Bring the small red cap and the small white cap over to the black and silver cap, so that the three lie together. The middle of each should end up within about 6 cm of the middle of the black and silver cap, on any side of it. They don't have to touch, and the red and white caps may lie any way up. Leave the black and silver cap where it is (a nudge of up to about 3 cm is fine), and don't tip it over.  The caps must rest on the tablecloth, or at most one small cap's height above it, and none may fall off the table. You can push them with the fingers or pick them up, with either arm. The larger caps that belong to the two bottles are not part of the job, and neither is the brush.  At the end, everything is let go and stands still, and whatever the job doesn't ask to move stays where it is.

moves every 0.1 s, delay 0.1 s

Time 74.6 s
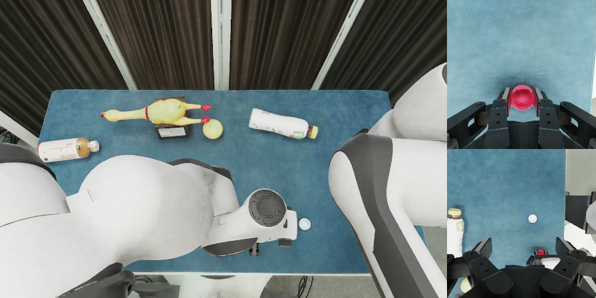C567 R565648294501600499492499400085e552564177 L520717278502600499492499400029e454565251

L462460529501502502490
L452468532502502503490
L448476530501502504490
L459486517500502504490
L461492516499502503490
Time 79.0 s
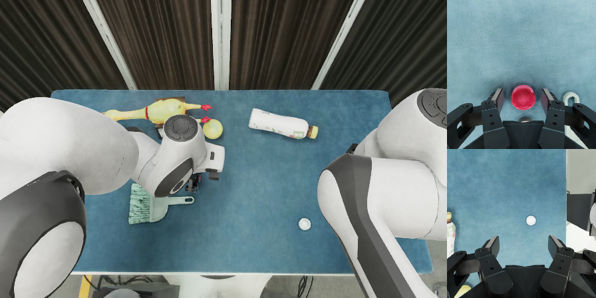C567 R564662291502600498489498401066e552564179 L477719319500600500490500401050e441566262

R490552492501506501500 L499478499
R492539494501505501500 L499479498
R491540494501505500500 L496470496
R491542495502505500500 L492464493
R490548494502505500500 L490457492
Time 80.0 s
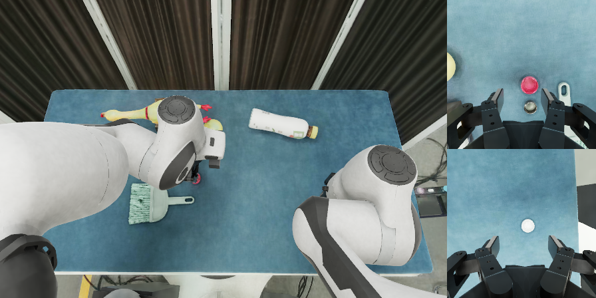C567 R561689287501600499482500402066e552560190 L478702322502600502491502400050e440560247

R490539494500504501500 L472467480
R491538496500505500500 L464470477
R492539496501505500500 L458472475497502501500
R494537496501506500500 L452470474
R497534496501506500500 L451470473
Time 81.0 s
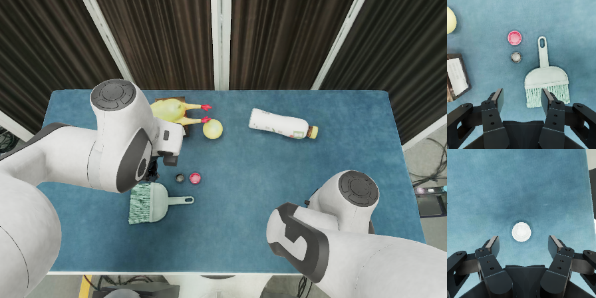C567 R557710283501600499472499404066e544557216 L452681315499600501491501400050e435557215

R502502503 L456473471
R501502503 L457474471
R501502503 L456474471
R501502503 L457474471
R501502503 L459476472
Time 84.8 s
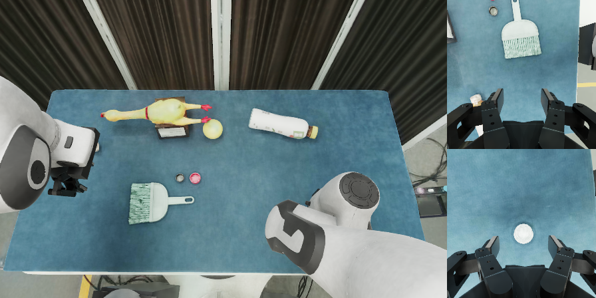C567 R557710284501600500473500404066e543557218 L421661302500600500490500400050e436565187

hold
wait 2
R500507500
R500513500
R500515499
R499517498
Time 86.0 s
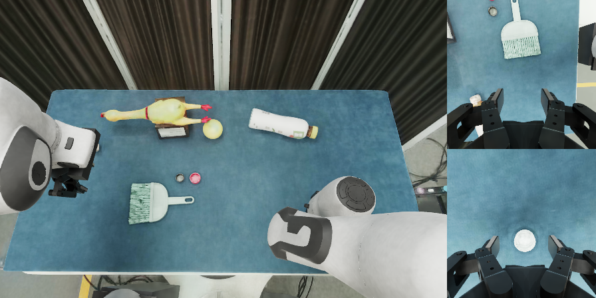C567 R558716284501600501475501403066e549558228 L421661302500600500490500400050e436565187

R496511499
R496510499
R496507498
R496505498499503502500
R496503499
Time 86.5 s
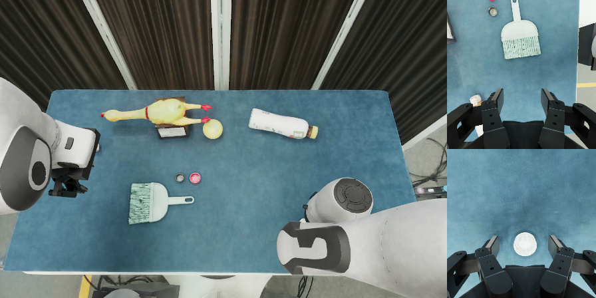C567 R558719284501600500474500403066e555559233 L421661302500600500490500400050e436565187

R496501500
R497501499
R497501499
R498501498
R498501498
R498501498
R498501498
R498501498
R498501498
R498501498
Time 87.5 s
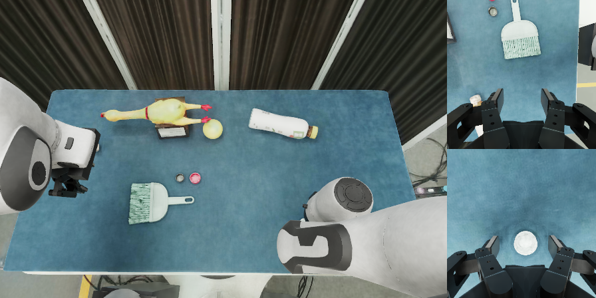C567 R558719285500600500474500404066e556559234 L421661302500600500490500400050e436565187

R499501498
hold
hold
hold
R500500499500499499460
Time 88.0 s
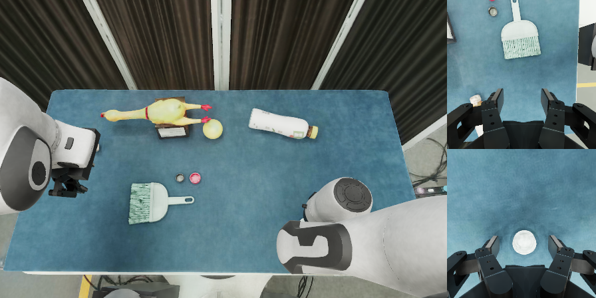C567 R557719284500600500472500404066e556559234 L421661302500600500490500400050e436565187

R500500499500499499460
R501500499500499499460
R502500499500499500460
R503500499500499500460
R504500499500499500467
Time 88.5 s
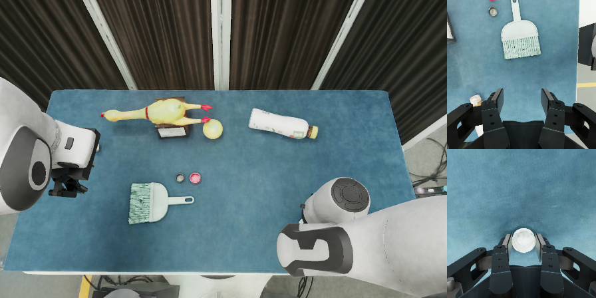C567 R557719284500600500473500404029e556559234 L421661302500600500490500400050e436565187

R503499499500500500471
R503499499500499500471
R503499499500499500471
R503499499
R503499499
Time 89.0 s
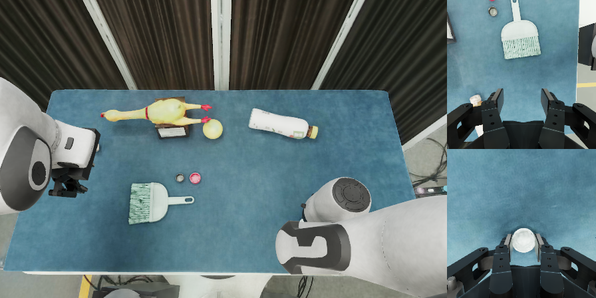C567 R557719284500600500471500404029e556559234 L421661302500600500490500400050e436565187

R503499499500497499490
R503499499500497499490
R501488499
R500477500
R489465505500503499490e445494440
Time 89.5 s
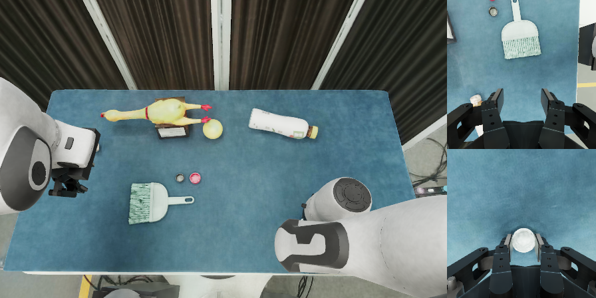C567 R557719284499600500470499405029e555559232 L421661302500600500490500400050e436565187

R478453513500508498490e438496424
R468452521502510497490
R465456524502511497490
R464465521502513497490
R462477519501514498490
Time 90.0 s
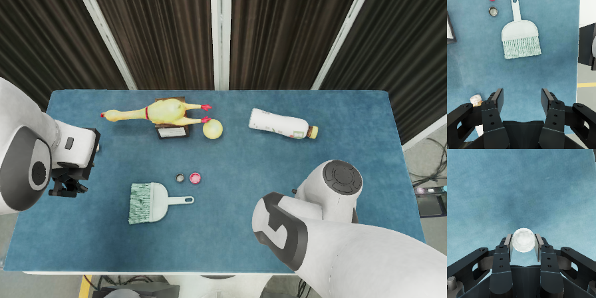C567 R546706290499600499459499409029e540558217 L421661302500600500490500400050e436565187

R459486519500515499490
R458492519500515499490
R457495521499515500490
R458498522498515500490
R458499523498514500490
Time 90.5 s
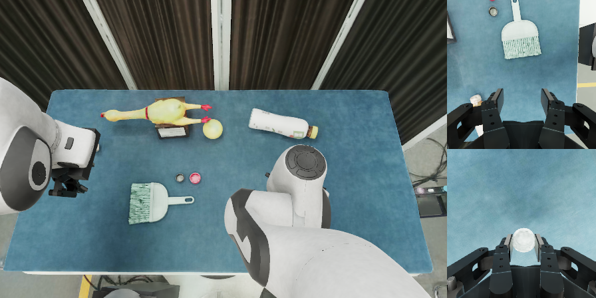C567 R530703298501600502443502418029e536559216 L421661302500600500490500400050e436565187

R458500524497514501490
R456500525498515501490
R457500525498515502490
R458500523498514503490
R467500518498511504490
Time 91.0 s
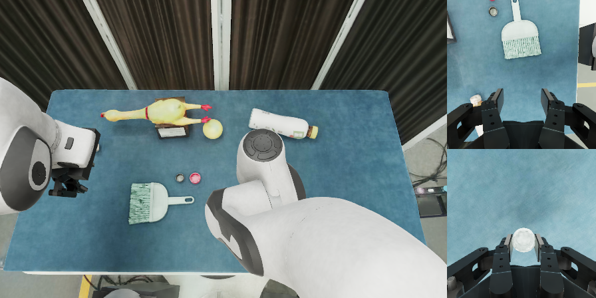C567 R516703306505600502431505427029e542559228 L421661302500600500490500400050e436565187

R464500518497512505490
R463502518496513504490
R459503519496514502490
R455504520497515501490
R456504521497514499490
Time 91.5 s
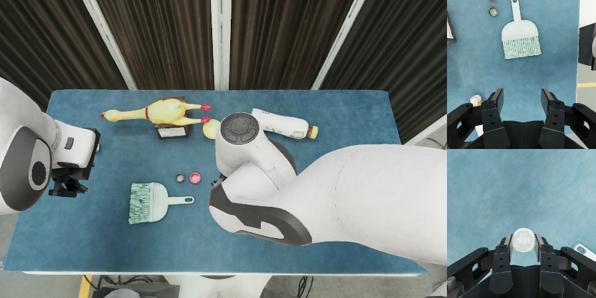C567 R501702313499600501421500439029e555562244 L421661302500600500490500400050e436565187

R457504522498514498490
R459505524498514498490e485519535
R460506525498514498490e479519532
R461509526499514497490
R460512525498515497490
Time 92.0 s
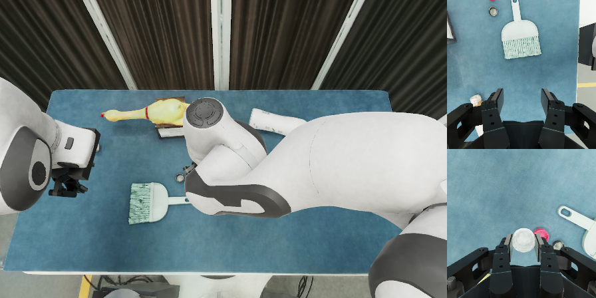C567 R485702321498600501411498454029e551568255 L421661302500600500490500400050e436565187

R461514525498515497490
R466522524499515497490
R471525521499515497490
R476524517500513497490
R482517514501510498490
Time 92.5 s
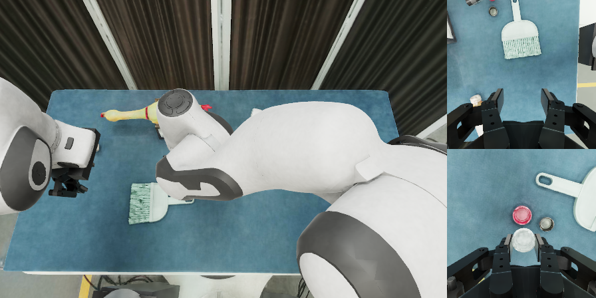C567 R472709327499600498405499470029e539574261 L421661302500600500490500400050e436565187

R489516512501506499490
R495515511502504500490
R499515511502503500490e480508500
R500514510e480507498
R498511508
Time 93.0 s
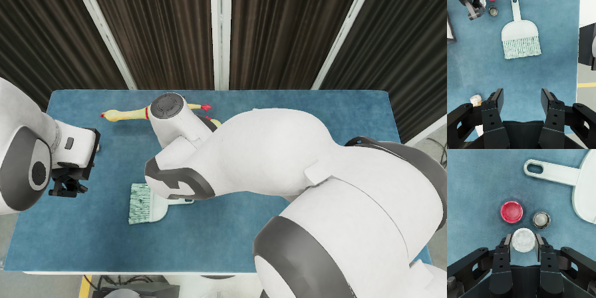C567 R471715328500600498403500476029e530577262 L421661302500600500490500400050e436565187

R495509506
R496508507
R498508508e482506495
R499507508e480505493
R498504508
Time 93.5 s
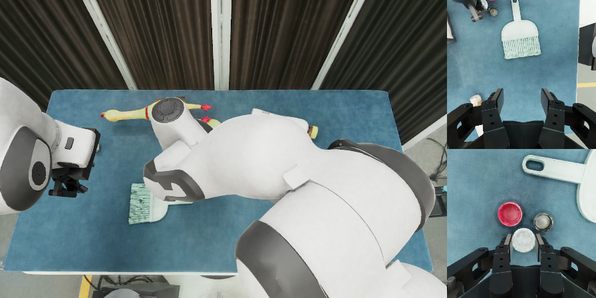C567 R470718328500600498403500477029e526579261 L421661302500600500490500400050e436565187

R496501507502497500490
R496499507502497500490
R498499508
R499499508
R499499507
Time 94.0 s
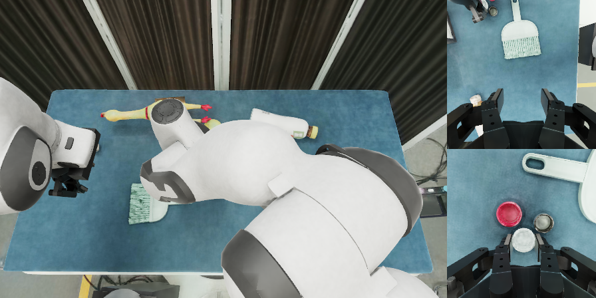C567 R470719328501600498403500476029e523579260 L421661302500600500490500400050e436565187

R498499507
R497499506
R497500505
R498500504
R499500504
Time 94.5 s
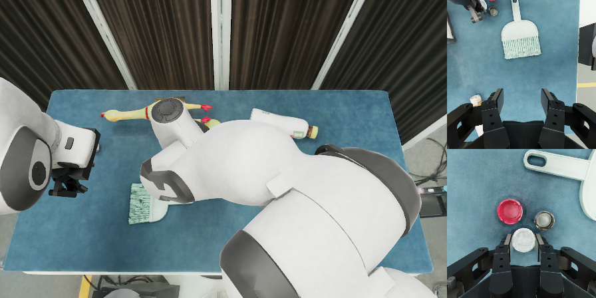C567 R470719329501600498403500476029e523580260 L421661302500600500490500400050e436565187

R499500504
R499499504
R498499504
R498499503
R498500503
R499500503
R499500503
R499500503
R499499503
R499500502
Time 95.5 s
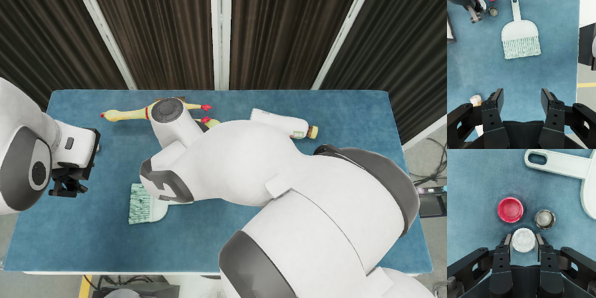C567 R470719329501600499403500475029e523580260 L421661302500600500490500400050e436565187

hold
hold
hold
R500500501500500501521
R500499500500500501521
R500499500500500500521
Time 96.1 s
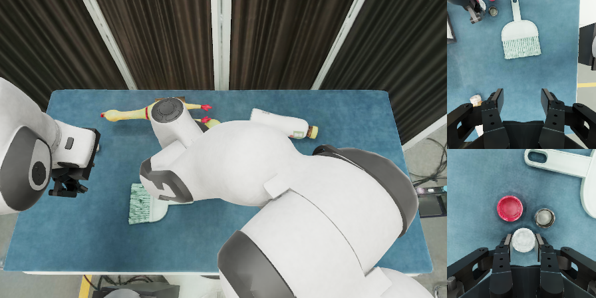C567 R469719330500600499403500475037e522580260 L421661302500600500490500400050e436565187

R500499500500500500514e491499492
R500490500e492495487
R500480499
R499465498
R501452496
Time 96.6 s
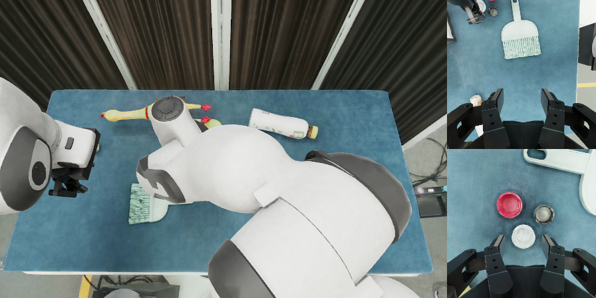C567 R468717331499600501403500475050e521578257 L421661302500600500490500400050e436565187

R504441494499500499535
R506436493498500499535e518471467
R508439491498500499532e517473467
R507445489498500499522
R506462488497500499513
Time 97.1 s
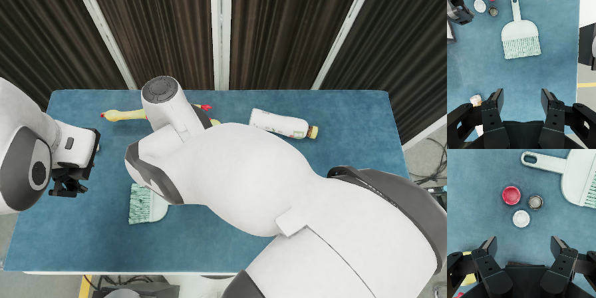C567 R468698333499600502403499475081e524572250 L421661302500600500490500400050e436565187

R507478488497500498500
R508490489497501498500
R509496490497501498500
R508498491497501498500
R508497491497501498500
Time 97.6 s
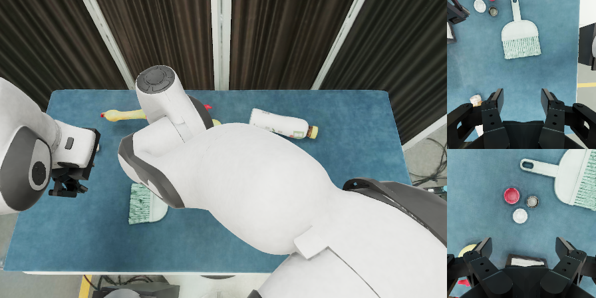C567 R468693332499600501403499475085e525570247 L421661302500600500490500400050e436565187

R508497491497501498500
R507497491498501498500
R507497491
R507497491
R507497491
R507497492
R508497492
R507497492
R507497492
R506497492
R506497492
R506497492
R506497493
R507497493
R506496494
R505496494
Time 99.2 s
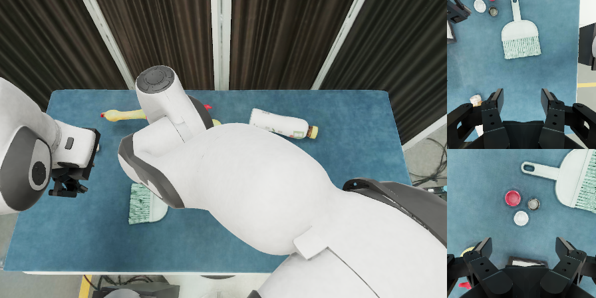C567 R468694331500600500403500475085e525570247 L421661302500600500490500400050e436565187

R505496494
R505496494
R505496494
R504496495
R503497496
R502498498
R502499499
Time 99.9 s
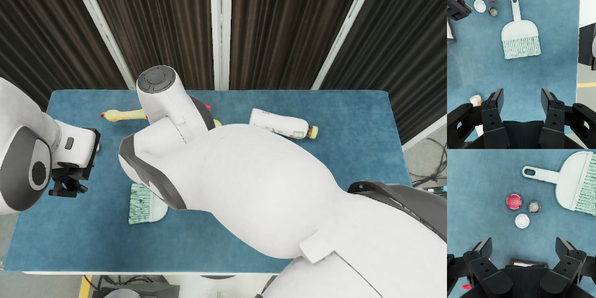C567 R469693330500600499403500475085e526569246 L421661302500600500490500400050e436565187

hold
hold
hold
hold
hold
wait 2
